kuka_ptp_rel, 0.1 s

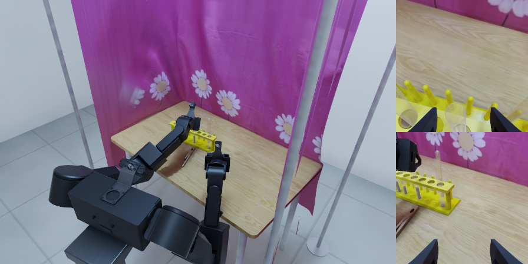R joints -27 6 7 -121 -18 2 70, 599 -131 180, 92 32 -21, 33 -94 0, 44. L joints 60 3 -24 58 6 29 -59, 837 109 140, 85 12 -50, 14 -99 0, 45. Torso joints 160. Base. Camera -301 -485 958, 74 37 -56, 45 -89 0

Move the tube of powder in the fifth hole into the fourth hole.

R: GRIP(43.5)
L: PTP_REL {A1 0.01, A2 -0.07, A3 0.00, A4 0.00, A5 0.00, A6 0.00, A7 0.07}
L: GRIP(3.5)
